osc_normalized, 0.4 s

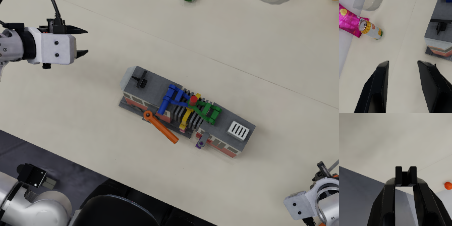R 303 -325 121, 47 -10 -88, 54 82 19, 17. L 325 239 280, 59 -50 -63, -80 -31 -51, 32. Camera 105 -42 946, 23 10 -97, 40 -92 0

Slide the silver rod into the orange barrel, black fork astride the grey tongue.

[-0.100, 0.555, 0.319, 0.609, 0.109, 0.221, 1.00, -0.114, -0.385, -0.038, -0.102, -0.434, -0.613, 0.21]
